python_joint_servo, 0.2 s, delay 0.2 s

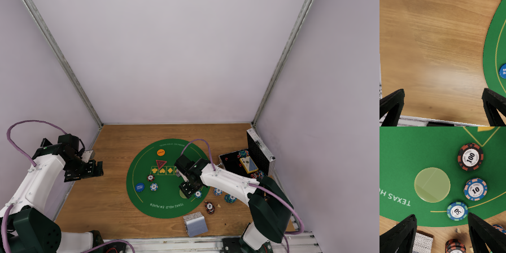R joints 46 94 66 -52 2 7, 227 -75 79, 13 10 -99, 62 -78 0, 57. L joints 17 83 73 -70 1 7, 267 384 159, 16 3 -99, 17 -99 0, 88. Camera -64 -50 817, 69 -3 -72, -3 -100 1
right.servo_j([0.811, 1.647, 1.144, -0.903, 0.029, 0.125])
right.gripper.move(0.057)
left.servo_j([0.300, 1.444, 1.266, -1.230, 0.015, 0.123])
left.gripper.move(0.088)

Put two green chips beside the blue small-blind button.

right.servo_j([0.673, 1.423, 0.969, -0.906, 0.035, 0.115])
right.gripper.move(0.058)
